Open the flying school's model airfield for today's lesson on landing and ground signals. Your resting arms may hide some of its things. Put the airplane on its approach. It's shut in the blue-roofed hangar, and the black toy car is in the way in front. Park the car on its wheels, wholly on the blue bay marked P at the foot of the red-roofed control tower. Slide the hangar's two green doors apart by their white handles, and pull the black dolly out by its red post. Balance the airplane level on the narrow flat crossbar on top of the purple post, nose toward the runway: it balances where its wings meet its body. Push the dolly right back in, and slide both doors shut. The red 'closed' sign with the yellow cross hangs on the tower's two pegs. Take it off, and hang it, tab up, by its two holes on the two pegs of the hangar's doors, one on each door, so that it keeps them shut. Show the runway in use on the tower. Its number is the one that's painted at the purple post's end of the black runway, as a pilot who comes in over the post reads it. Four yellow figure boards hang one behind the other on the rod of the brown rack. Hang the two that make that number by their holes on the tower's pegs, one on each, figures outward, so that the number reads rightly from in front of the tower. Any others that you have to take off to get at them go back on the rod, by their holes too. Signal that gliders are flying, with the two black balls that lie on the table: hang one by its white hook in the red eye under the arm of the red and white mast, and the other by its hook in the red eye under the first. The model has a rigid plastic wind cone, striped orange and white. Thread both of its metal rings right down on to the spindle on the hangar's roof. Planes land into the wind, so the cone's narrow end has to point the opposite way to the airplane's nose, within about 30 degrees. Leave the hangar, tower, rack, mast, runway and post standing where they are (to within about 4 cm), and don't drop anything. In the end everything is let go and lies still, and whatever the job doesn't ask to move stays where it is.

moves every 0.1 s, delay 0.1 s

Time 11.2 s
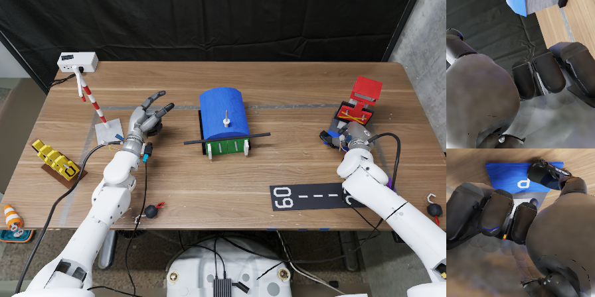C557 R597707395485595528415502448044e614643267 L459678406590493543465544583095e424654266

R495494504
R501496502
R501496502
R501496502
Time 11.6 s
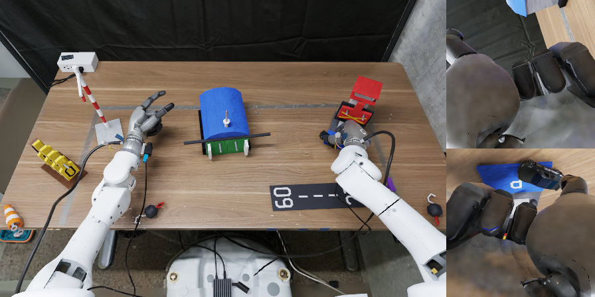C557 R595706396485595528414501450045e612645269 L459678406590493543465544583095e424654266

R501496502
R501497502
R502498501
hold
hold
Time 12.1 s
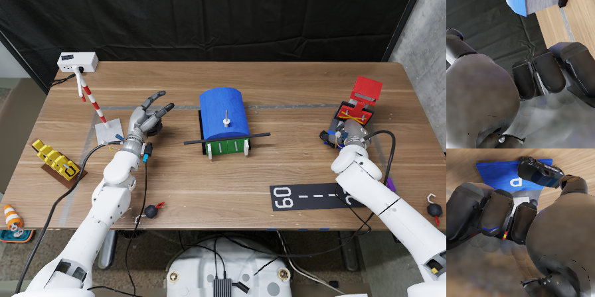C557 R595705396485595529413502450045e612645269 L459678406590493543465544583095e424654266

hold
hold
R501510498
R502520497500499500500
R501526497
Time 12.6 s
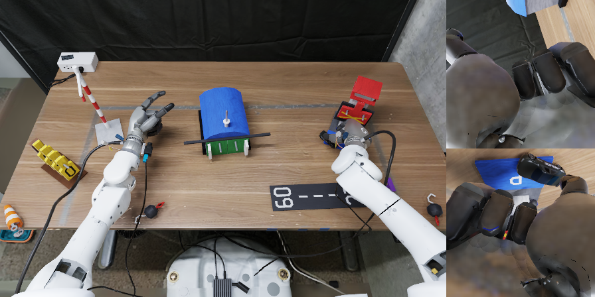C557 R595706396485594530414502450045e612645269 L459678406590493543465544583095e424654266

R498525500
R498514501499500500460
R499504501499500500460
R500503499499500500477
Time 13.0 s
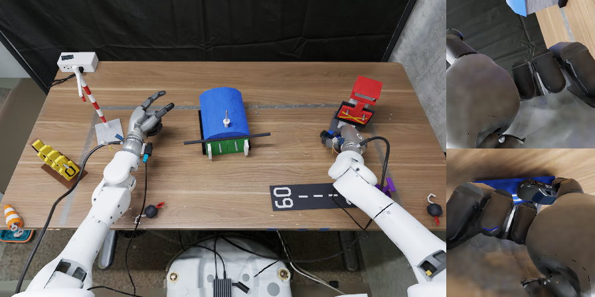C557 R595713397485594529414502449027e610646269 L459678406590493543465544583095e424654266

R500502500499500500477
R501502499499500500477
R501502499
R501502499
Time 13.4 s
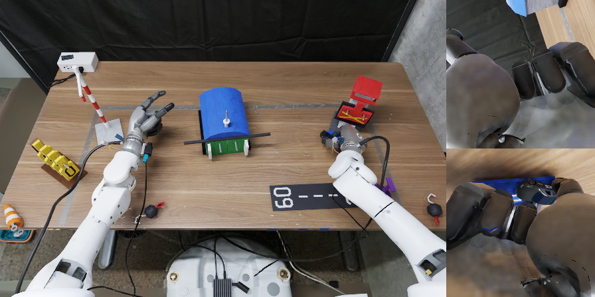C557 R595713397485595529414502449026e610646269 L459678406590493543465544583095e424654266

R500502499
R500502499
R500502499
R500502499
R500502499
R500502499
R500498499
R500494500
R505494499500495500490
R510494500501490500490
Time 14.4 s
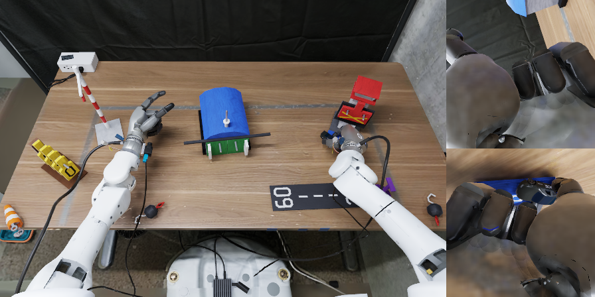C557 R595713396484595527415501448026e611645269 L459678406590493543465544583095e424654266

R519496497501485500490
R523499495500482500490
R525501494499485499490
R520501496499488499490
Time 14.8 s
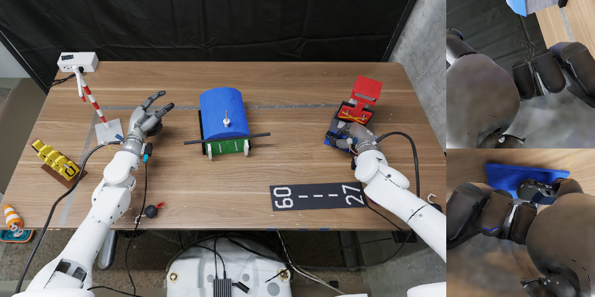C557 R602711395477595523429500429026e621636265 L459678406590493543465544583095e424654266

R510503498500493500490
R506505499500497499490
R499505499
R498501500
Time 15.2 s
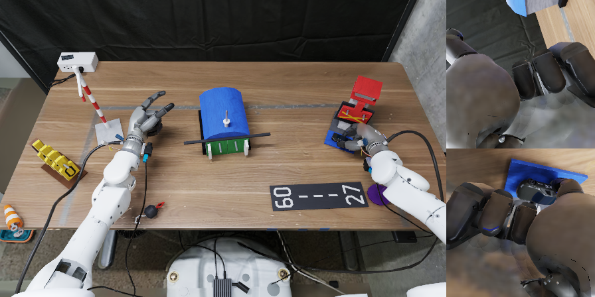C557 R605712395477595522434501425026e624632265 L459678406590493543465544583095e424654266

R498501499
R498501499
R498501499
R498501499
R498501499
R498501499
R498501500
R498501500
R498501500
R499500499 L502493497502502504500
R499499499 L504486493503504509500
R500499500500500500518 L507472486506507517500
